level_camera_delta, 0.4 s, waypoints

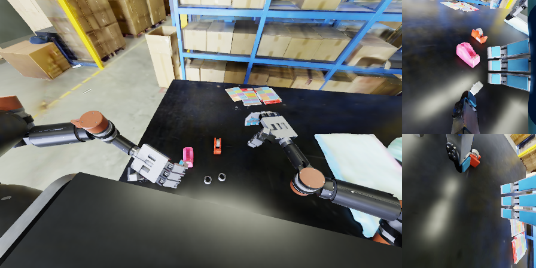R 254 530 399, -16 98 9, -40 1 -92, 99, tips -100 -46 146, -136 -163 144, -109 -182 141, -80 -198 138. L -161 582 233, 18 86 48, 98 -15 -10, 48, tips -100 61 138, -103 122 138, -77 139 137, -48 149 131. Base. Head 12 52. Camera 650, -1 78 62, 100 1 0

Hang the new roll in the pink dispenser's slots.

R500500500500500500502t500500500i500500500m500501500r500500500 L476495493502538485496t500501500i502497499m503495498r502495498 B500500502 E500500
